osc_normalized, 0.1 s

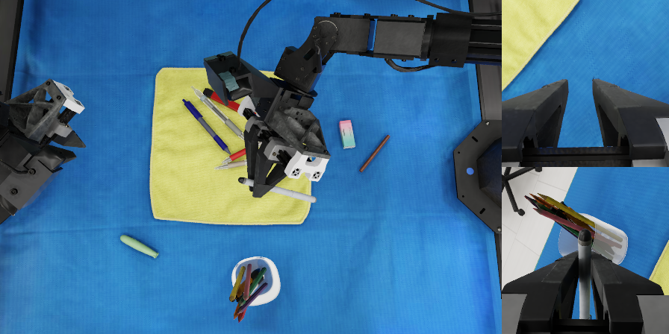R -57 -12 222, -70 38 -60, 71 39 -59, 5. L 3 252 167, 0 -37 -93, -68 69 -27, 17. Camera -162 4 791, 22 -1 -98, 1 -100 2

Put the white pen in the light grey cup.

[-0.118, -0.007, 0.027, 0.242, -0.032, 0.102, 1.00, 0.000, 0.000, 0.000, 0.000, 0.000, 0.000, 0.49]
